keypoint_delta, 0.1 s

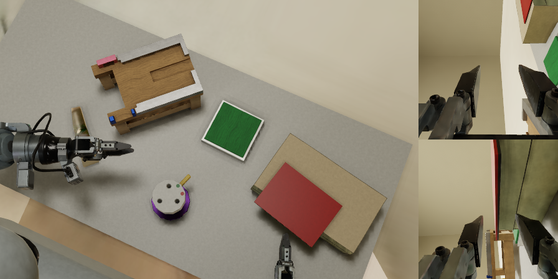R 179 1275 79, 6 0 100, 0 100 0, 36. L -183 1164 270, 100 -1 1, 1 100 0, 40. Camera 1380, 0 97 24, 100 0 0

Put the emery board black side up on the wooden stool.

R501500522500505500500494500 L500500500500495500500504500
